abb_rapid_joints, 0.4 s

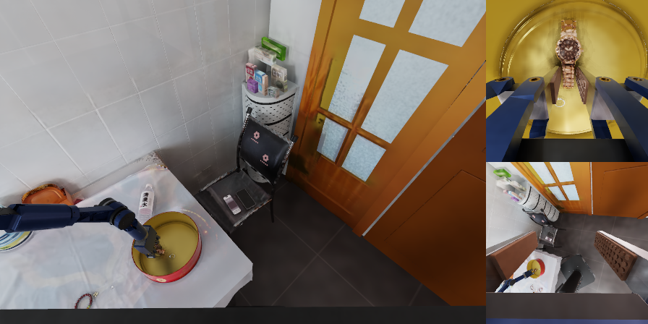R joints 98 -44 -148 -57 -145 -83, 247 -510 760, 55 0 -84, -54 -76 -36, 75. L joints 49 74 -37 94 -30 61, 399 376 28, 8 -1 -100, 100 -4 8, 21. Torso joints 387. Base. Camera 26 1 1013, 66 1 -75, 0 -100 -1
T_ROB_R: MoveAbsJ [97.7,-43.9,-147.7,-56.9,-144.9,-82.7], vmax, fine, tool0;
T_ROB_R: g_MoveTo 75.2;
T_ROB_L: MoveAbsJ [49.4,74.0,-37.2,94.4,-30.3,61.1], vmax, fine, tool0;
T_ROB_L: g_MoveTo 21.5;
Set_torso [386.9];
Set_base [0.0,0.0,0.0];

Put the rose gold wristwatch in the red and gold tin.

T_ROB_L: g_MoveTo 37.6;
